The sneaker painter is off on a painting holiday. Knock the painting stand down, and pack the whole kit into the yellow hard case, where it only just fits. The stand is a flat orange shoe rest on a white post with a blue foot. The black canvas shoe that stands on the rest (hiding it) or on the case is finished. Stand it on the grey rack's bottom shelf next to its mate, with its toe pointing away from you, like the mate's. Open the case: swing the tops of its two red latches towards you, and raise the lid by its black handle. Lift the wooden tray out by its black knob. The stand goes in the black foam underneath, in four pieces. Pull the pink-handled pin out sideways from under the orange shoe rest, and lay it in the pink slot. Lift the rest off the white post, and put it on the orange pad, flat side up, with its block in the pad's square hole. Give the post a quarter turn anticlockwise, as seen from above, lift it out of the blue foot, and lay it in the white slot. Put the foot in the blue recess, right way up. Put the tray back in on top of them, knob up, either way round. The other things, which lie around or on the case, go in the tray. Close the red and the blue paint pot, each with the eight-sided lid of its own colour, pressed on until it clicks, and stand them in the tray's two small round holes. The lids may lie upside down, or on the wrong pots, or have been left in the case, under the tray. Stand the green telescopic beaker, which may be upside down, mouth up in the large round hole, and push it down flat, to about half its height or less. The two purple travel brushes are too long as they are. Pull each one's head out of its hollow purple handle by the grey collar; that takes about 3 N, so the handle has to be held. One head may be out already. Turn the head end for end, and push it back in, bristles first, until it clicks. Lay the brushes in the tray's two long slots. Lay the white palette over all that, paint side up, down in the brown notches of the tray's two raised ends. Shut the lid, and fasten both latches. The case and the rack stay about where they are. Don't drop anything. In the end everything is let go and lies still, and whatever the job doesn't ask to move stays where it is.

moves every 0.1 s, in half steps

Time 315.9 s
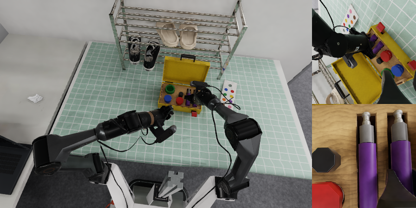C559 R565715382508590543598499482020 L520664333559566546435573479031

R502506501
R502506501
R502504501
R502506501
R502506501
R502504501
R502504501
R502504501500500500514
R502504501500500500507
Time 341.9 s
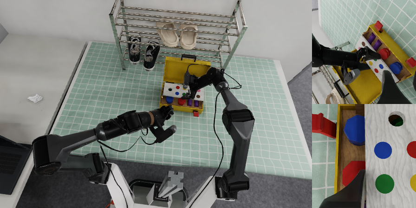C559 R545706392447583516516492598083 L519664333559566546435573479032

R493508495495500502490
R495508496
R495508496
R495506496
R495506496
R497506497
R497504497
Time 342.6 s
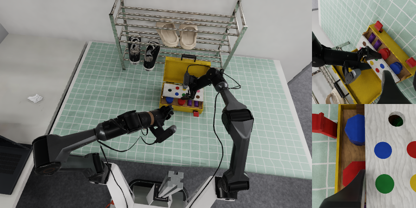C559 R545707392446583514515493599083 L519664333559566546435573479032

hold
R499496497
R499496497
R499496497
R498496499
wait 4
R495498496
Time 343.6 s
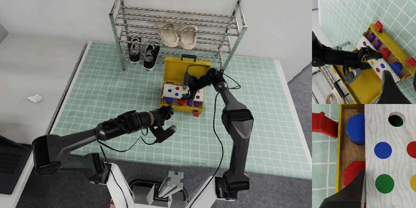C559 R545707391446583514515494599083 L519664333559566546435573479032

R491498495
R492498497
R495496502
R497496503
R497496503
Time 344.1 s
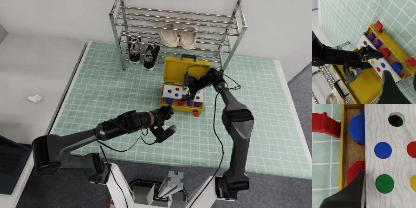C559 R545708391446583513516495599083 L519664333559566546435573479032

R497496503
R497496501
R497496501
R497496501
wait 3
R499498502500500500514
R499498502500500500512
R499498502502500501510
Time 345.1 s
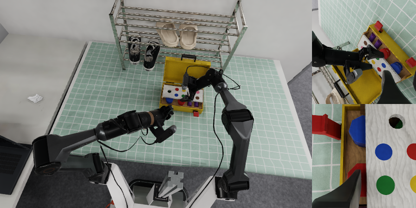C559 R544707390446583513516495599094 L519664333559566546435573479032

R503498503
R505500504
R504502501
R504488501502500501500
R504472501506500500500
R503474503506500500500
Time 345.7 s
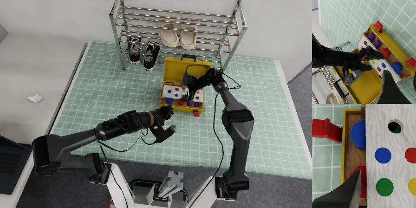C559 R543705390446583515515493599095 L519664333559566546435573479032

R505482504
R504494501
R504498501
R504498501
R504498501
R504498501
R504498501
R504498501
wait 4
